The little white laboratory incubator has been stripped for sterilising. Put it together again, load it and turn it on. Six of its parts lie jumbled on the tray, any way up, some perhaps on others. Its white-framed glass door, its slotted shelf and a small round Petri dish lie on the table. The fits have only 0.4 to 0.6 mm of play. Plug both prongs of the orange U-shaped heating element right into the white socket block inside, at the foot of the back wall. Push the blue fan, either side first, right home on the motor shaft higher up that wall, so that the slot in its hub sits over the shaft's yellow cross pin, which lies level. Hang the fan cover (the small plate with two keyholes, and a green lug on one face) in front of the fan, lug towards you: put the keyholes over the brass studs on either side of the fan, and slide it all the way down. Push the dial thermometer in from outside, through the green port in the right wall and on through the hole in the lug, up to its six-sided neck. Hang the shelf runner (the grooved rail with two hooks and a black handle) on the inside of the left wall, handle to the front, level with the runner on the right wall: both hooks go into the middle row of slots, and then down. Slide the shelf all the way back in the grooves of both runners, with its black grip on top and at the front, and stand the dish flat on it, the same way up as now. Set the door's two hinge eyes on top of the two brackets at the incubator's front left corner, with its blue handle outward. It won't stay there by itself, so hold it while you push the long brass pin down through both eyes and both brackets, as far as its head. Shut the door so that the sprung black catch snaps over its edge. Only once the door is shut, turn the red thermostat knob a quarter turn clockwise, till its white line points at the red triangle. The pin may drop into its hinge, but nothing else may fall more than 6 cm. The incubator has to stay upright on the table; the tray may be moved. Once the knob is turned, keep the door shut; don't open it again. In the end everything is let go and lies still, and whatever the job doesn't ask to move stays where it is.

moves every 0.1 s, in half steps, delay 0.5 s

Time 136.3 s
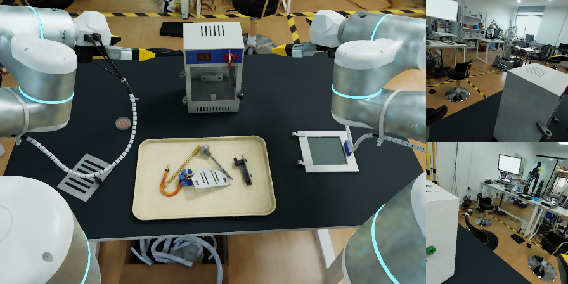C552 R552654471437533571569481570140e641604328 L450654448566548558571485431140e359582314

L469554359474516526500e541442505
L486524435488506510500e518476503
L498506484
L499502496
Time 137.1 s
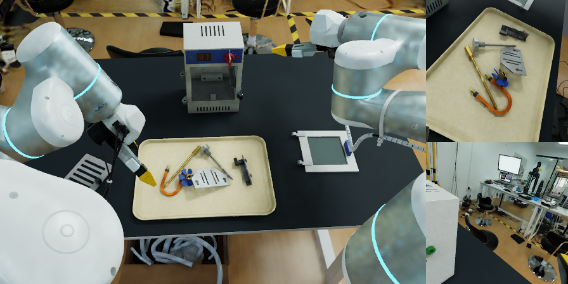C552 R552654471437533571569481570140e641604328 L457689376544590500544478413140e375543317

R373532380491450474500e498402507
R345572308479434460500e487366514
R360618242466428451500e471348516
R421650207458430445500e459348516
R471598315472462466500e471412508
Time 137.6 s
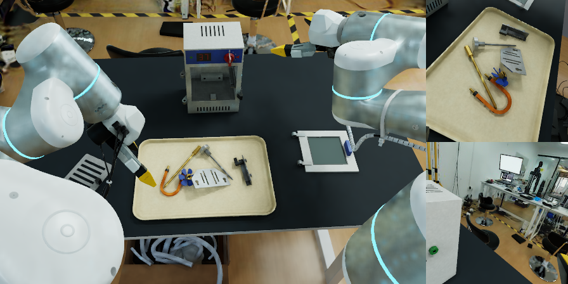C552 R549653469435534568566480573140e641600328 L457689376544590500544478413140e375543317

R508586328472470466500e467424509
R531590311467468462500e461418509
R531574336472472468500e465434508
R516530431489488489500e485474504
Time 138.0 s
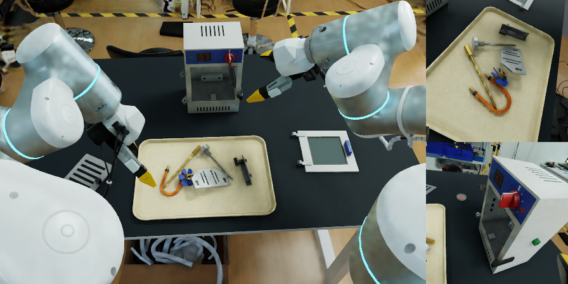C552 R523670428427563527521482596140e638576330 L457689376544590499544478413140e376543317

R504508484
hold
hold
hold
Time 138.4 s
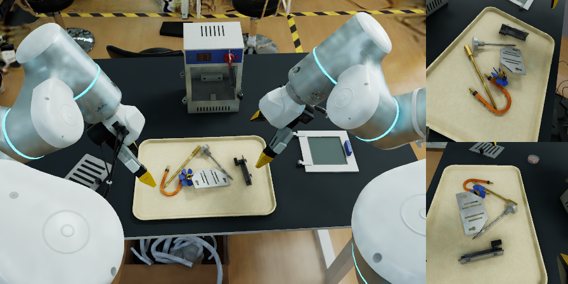C552 R525688391443582496495502600140e632559331 L457689376544590499544478413140e376543317

R499502498499500498460 L500500500500500500460
R499502498499500498460 L500500500500500500460
R498500501500500500460 L500500500500500500460
R498498501500500500460 L500500500500500500460
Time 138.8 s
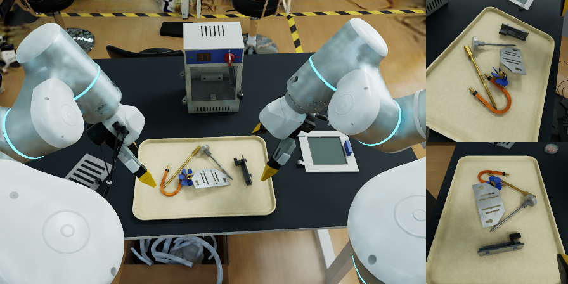C552 R526690386445583492492505600140e630556331 L457689376544590499544478413140e376543317

R498498501500500500460 L500500500500500500460
R498498501500500500460 L500500500500500500460
R500500500500500500467 L500500500500500500468
R500500500500500500481 L500500500500500500482
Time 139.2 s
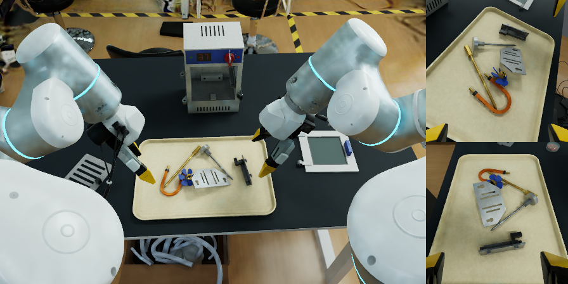C552 R526691385446584491492506600108e630555331 L457689376544590499544478413107e376543317

R500500500500500500494 L500500500500500500494
hold
hold
hold
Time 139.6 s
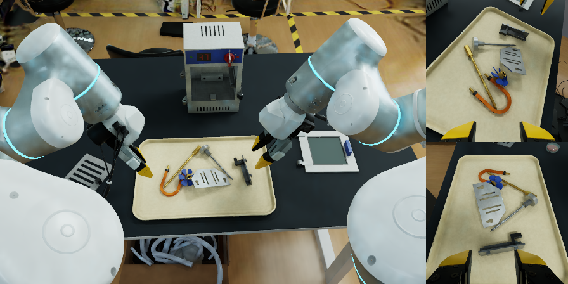C552 R526691385446584491492505600043e630556331 L457689376544590499544478413042e376543317

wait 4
R488502501501496496500e488496516
R455506502504482486500e451488557
R413514501510466476500e410484602
R386526492513460473500e378490623
R387534483512462476500e378500613
R420530481506472484500e411506577
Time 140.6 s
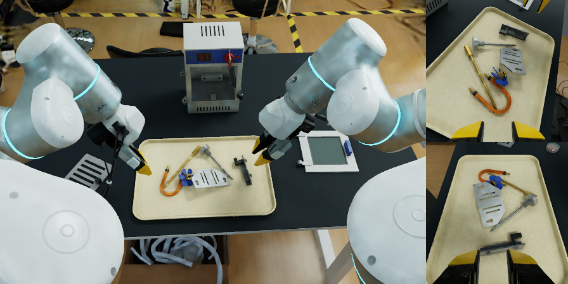C552 R526691385446584491492505600031e630555331 L457689376544590499544478413031e376543317

R461514494503486495500e460506534
R492504502
R503500503
hold
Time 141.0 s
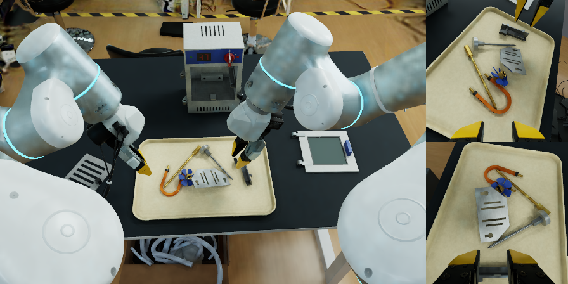C552 R511694384463592488474502597031e614553348 L457689376544590499544478413031e376543317

hold
hold
hold
R494508500500500500540
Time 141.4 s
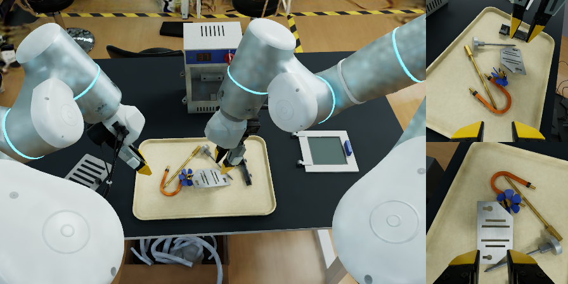C552 R503697383468594486465502594031e604553357 L457689376544590499544478413031e376543317

R485514500500500500540
R482516495500500500529
R482516495500500500510
R486518494
R486518496
R490516494
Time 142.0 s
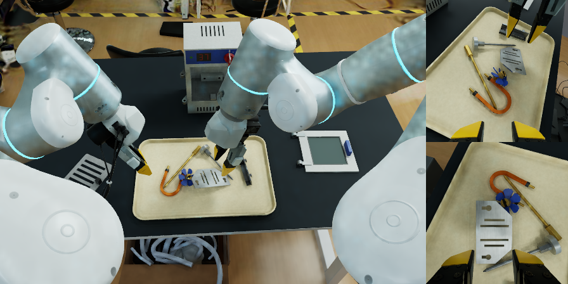C552 R503697383468594487466502594054e603554357 L457689376544590499544478413031e376543317

R491516496
R493514496
R493514496
R493512496
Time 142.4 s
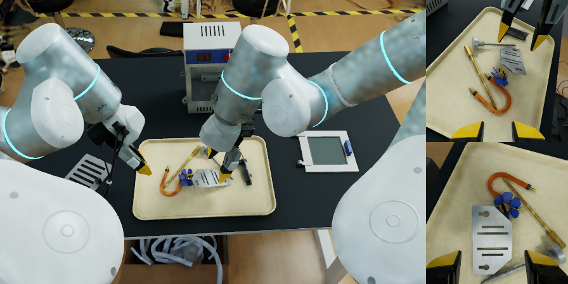C552 R500700382468594487466501594073e600555360 L457689376544590499544478413031e376543317

R493510496
R493510498
R493508498
R493508498
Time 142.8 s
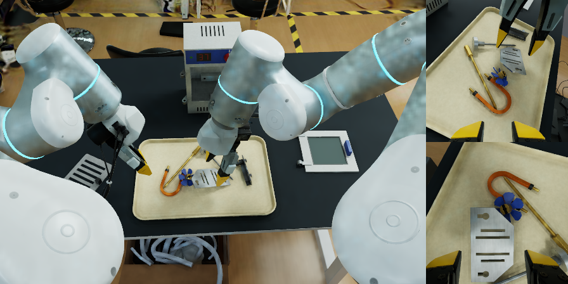C552 R498703382468594487466502594073e597557363 L457689376544590499544478413031e376543317

R493508498
R495508497
R495506497
R495506497
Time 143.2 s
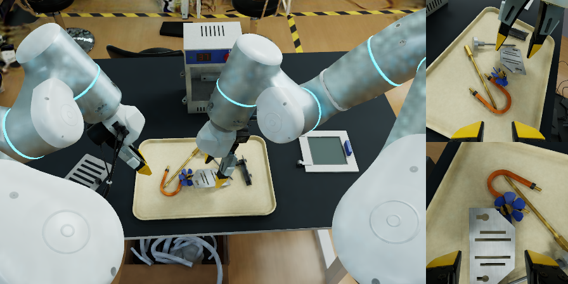C552 R497705382468594487466502594073e596558364 L457689376544590499544478413031e376543317

R493508498
R493510496
R495508495
R495506497
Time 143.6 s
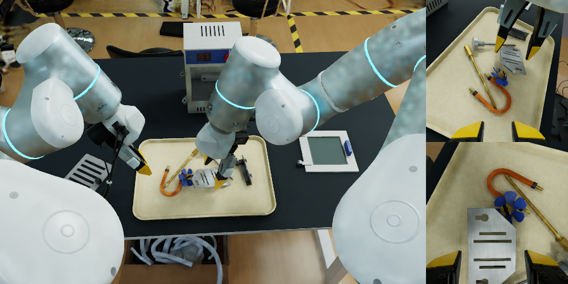C552 R497706381468594487466502594073e595559365 L457689376544590499544478413031e376543317

R496506499
R493504498
R495504497
R496502499
